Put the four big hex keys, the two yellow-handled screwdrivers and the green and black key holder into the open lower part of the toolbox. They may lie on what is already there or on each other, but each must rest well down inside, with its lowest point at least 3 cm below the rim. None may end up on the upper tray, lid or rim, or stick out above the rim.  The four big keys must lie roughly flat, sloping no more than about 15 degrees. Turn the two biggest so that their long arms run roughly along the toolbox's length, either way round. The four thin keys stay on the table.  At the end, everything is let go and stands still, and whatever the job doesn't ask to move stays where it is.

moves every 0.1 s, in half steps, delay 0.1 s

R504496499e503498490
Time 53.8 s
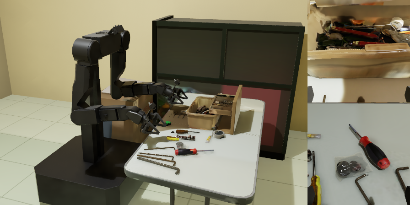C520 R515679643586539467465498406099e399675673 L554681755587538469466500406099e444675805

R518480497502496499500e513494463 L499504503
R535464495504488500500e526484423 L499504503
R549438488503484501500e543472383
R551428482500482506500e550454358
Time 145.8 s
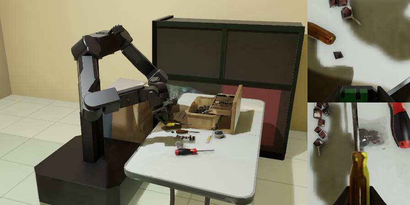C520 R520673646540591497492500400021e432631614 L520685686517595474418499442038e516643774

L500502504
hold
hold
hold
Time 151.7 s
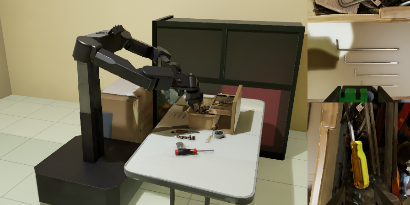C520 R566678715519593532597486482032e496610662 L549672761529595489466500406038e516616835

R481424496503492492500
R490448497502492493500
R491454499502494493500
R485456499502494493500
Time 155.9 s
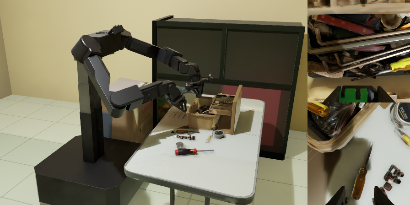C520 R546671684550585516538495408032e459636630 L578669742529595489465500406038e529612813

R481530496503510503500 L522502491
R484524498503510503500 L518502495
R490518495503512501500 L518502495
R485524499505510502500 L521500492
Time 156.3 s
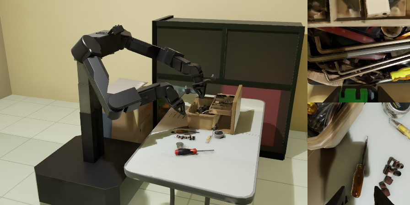C520 R544673682552585513529497404032e456639630 L581669741529595490465500406038e530612810

R485526499505508502500 L520502490
R487524499503510503500 L521502492
R488522496503512501500 L519502493
R488518502503506501500 L514500497
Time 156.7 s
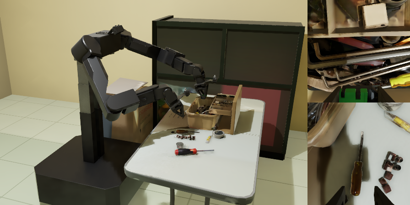C520 R543676680553584510521499402032e454641631 L583670739529595490465500406038e530612808

R488516509 L507500497
R492512507 L506500498
R494512507 L506500498
R494512507 L504498499
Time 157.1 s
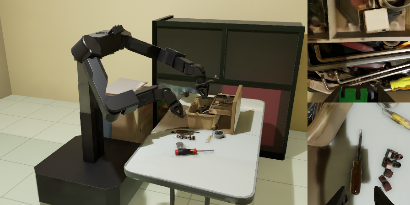C520 R542677680552584510521499402032e454642631 L584670739529595490466500406038e531612807

R496510506 L501498497
R498506505 L501496497
R500502504
hold
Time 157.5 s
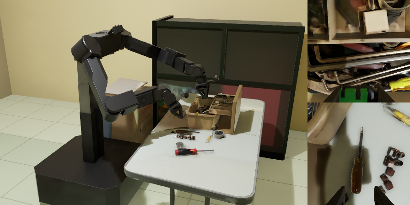C520 R542678681552585511521499402032e454643632 L584670739529595490466500406038e531612807

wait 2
R498528505499506513500 L500522500
R497554508497512525500 L500542500
R502572512496512529506 L495562504
R502588499493514533506 L488576507
R502584484492514524504 L487576510504498505500
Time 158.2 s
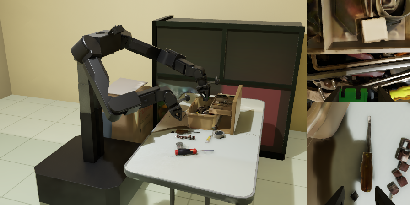C520 R540687685539592508515502401036e457645637 L586676738531594488466500406038e530615805

R504578483493510516500 L490566508
R504566483495508510500 L490554506
R497564486497506508500 L488550509
R493556488497504508500 L488540509
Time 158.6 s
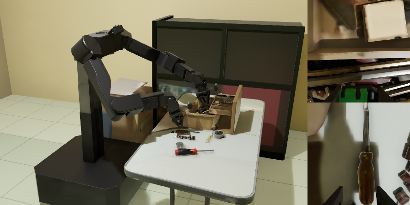C520 R542696684536593505511501401036e459646640 L586683738531594489466500406038e529618803

R492548486497504508500e504500505 L490534506
R499536487498504505500 L489526504
R499530486497502508500 L489524504
R502520482496504506500 L487522505
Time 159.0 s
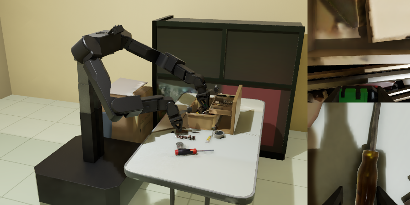C520 R541700684535594505512501401036e459647641 L586685738531595489466500406038e529619803

R501518485498504505500 L488522507
R500516489498502505494 L487520505501500504514
R501514487498504505494 L489518504501500504512
R501514487498504505488 L489518504501500504508
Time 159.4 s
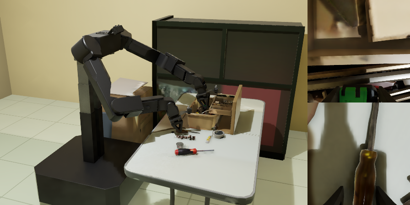C520 R541701684535594505512501401031e459647641 L586686738531595489466500406049e529620803

R501514487497504503488 L489518504
R501512491497502503488 L491516504
R500506496499500503488 L494510502
R502506495499502503494
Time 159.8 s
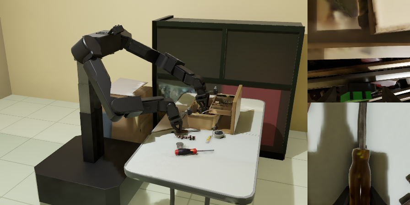C520 R541702683534594504511500401021e459647641 L585688739529595490466500406049e528621803

R500506494499502503494
R498494494498500501494 L498486501
R496482495498500501504 L498470501
R499456496 L501436502
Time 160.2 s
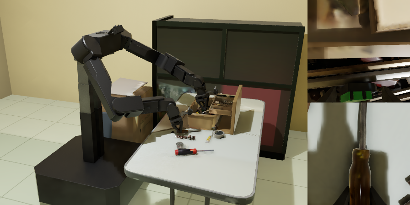C520 R541702683532595503509500400021e460646641 L584688739528596490467500406049e529620804

R501432502 L504406500e506468526
R507404506501496491500 L507384506497502493500e507458534
R511386506502494489500 L496386506495500491500
R511414506502494489500 L496424506497502493500
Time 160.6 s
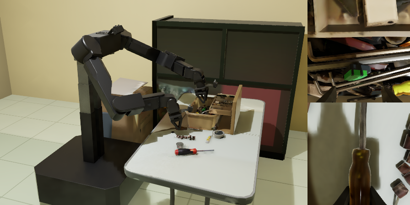C520 R539692682528596502508500400021e461644639 L582672740527596490468500405049e529616807

R508448505502494489500e504478481 L502460499498504494500
R501472502502496493500e499486486 L504484500
R502472499499496492500 L505486502
R503470503501496491500 L506486504
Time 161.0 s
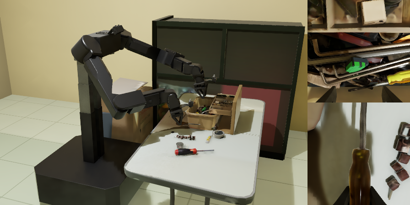C520 R540689682529596503508500400021e462641638 L581669740528595489467499406049e530613809

R502472506501496491500 L505486502
R503478501500498494500 L505486502
R502486499 L506490504
R502492499 L504496505
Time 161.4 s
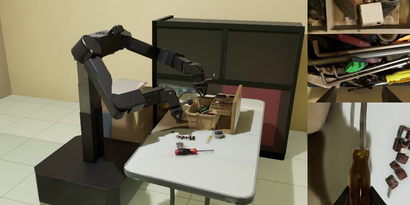C520 R541686683532595503510500401021e462641637 L582667739529595489466499406049e530613809

L501500504
hold
hold
R500470500497492499500 L486496520
R500440500494484496500 L472492539
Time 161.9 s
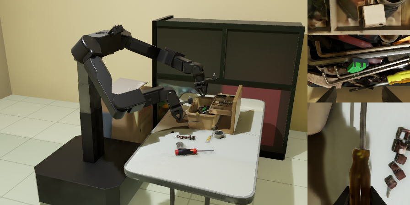C520 R540685683531595503511500401021e463639636 L581667740529595489466499406049e529612811

R506438500495486493500 L471498541
R513440510495480491500e524446478 L465504542500500500506
R512444521491472493500e531438480 L454508541501502502506
R512454508489480494500 L463508532
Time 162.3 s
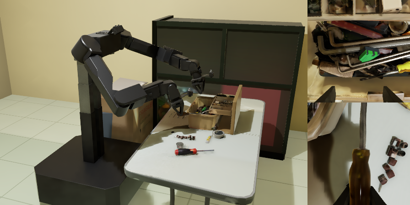C520 R542673684535593503526493404021e465632632 L576664749530595489466500406054e526611819

R525472520491480493500 L468504540
R532492537489470494500 L459502544
R545502545486468492500e550458524 L449502556499502503507e468486562
R562502545486470492500e561454534 L449502563499500503507e467482564
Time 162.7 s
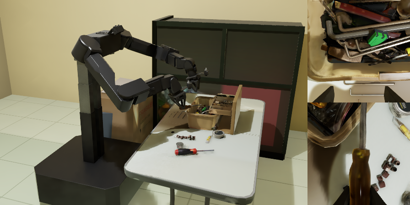C520 R547666691543590506545484412021e471624632 L570663758530595489467499406056e522609828

R562514534483472496500 L467504536
R562522532483474496500 L477514507
R562524532483474494500 L484520491500502506500
R567516534483474494500 L486520491
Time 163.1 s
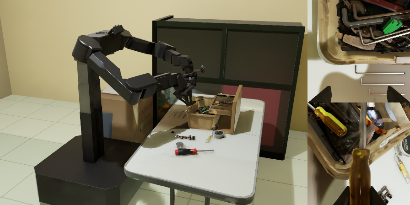C520 R557666701548587509564472429021e481617639 L568661764532594490468500405060e519607835

R566516532483476494500 L486520491
R570516531484476491500 L486520491
R566520532483474494500 L489516494
R569520529483476494500 L495508498
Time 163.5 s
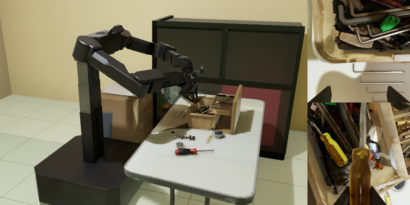C520 R567667711552584513577460451021e489611649 L566663763530595489467500406060e519607835

R551514510489490498500 Le504490499
R546530503489496500500 Le504488499
R551548510488488496500 L503496503
R545544504489496498500 L513482499
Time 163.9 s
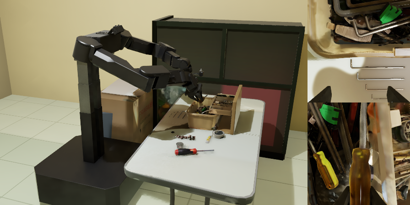C520 R576670717554583516581453465021e495608658 L564665763527596490466500406060e520607834

R530548499494504502500 L509488501
R527562487498506501500 L504492500
R526580477495508504500 L503496501
R514586486497508508500
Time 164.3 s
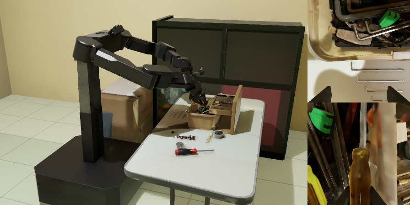C520 R581677719556582516581451467021e498608667 L565664763529595489466500406060e520607834

R509568490496508506500
R508548486495508504500
R507532484497506503500
R503530486497506503500
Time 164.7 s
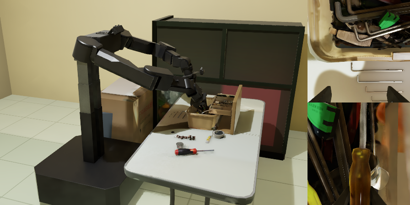C520 R583684719555582515581452467021e498611672 L566664763529595489466500406060e520607834

R500526489497506503514
R498524494500506504512
R499522496500506504508
R500522494500506504500
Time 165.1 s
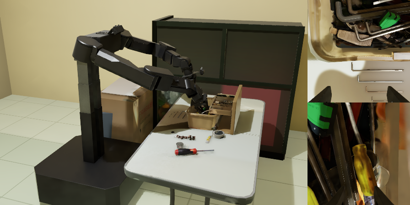C520 R583684718555582514581452467031e498611673 L566664763529595489467500406060e520606834

R498522494500504504500
R498516494
R495490493
R490466497
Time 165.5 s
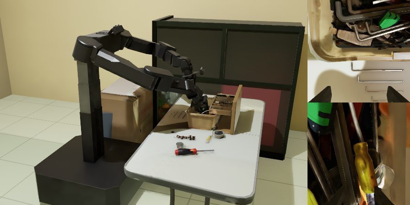C520 R582687717553584512581453465031e498611672 L566664763529595489467499406060e520606834

R486436503
R484410508505494496500
R494422513503494492500e493484453
R491426514504492494507e489486455
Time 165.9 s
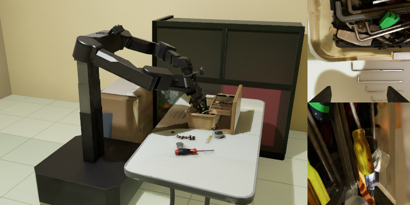C520 R580678714553584509581453464031e497610666 L566664763529595489467499406060e520606834

R477432513506492498507
R475430503505494496505
R489446500504494494500
R491448504504492494522
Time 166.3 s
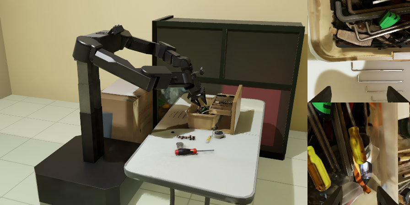C520 R577671713552585510581454464038e495608660 L566664763529595489467499406060e520606834

R484454502503494497522
R482454498502494495513
R488456496504496494500
R488458502505494496500
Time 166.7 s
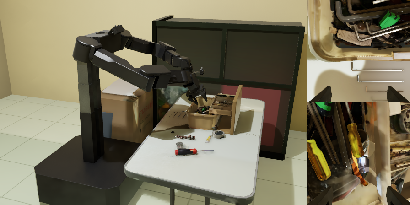C520 R574668711552585510581454464059e494607656 L566664763529595489467499406060e520606834

R489460504503494497500
R492460501502494495500
R491462499502494495500
R489462500502496495500
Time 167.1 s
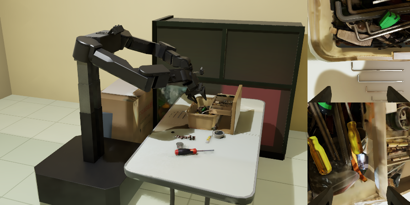C520 R573665710552585511582454464059e493607653 L566664763529595489467500406060e520606834

R493466503502496495500
R495470508502494495500
R497474510502494495500
R497472508502494495500
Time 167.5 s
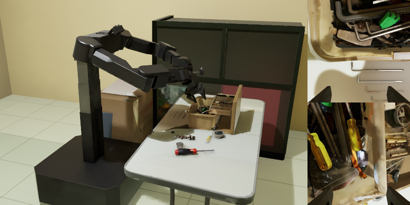C520 R572664710552585511581454464059e492606651 L566664763529595489467500406060e520606834

R497474508502496495500
R497474508502496495500
R500480504
R499488503
R500496500
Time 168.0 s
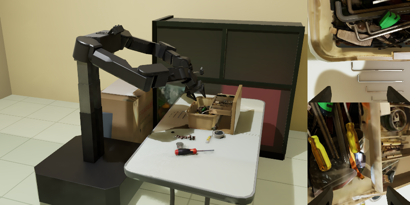C520 R572661710554583512581453465059e492605651 L566664763529595489467500406060e520606834

hold
hold
hold
hold
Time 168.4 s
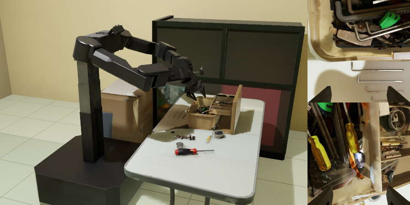C520 R572661710554583512581453465059e492605651 L566664763529595489467500406060e520606834

hold
hold
hold
hold
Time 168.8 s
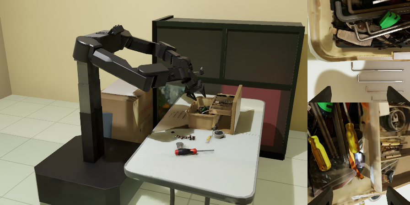C520 R572661710554583512581453465059e492605651 L566664763529595489467500406060e520606834

hold
hold
hold
hold
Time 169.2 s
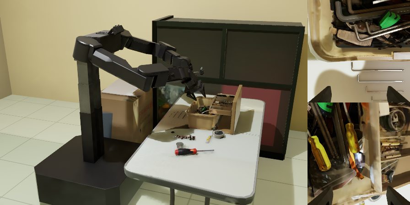C520 R572661710554583512581453465059e492605651 L566664763529595489467500406060e520606834

done
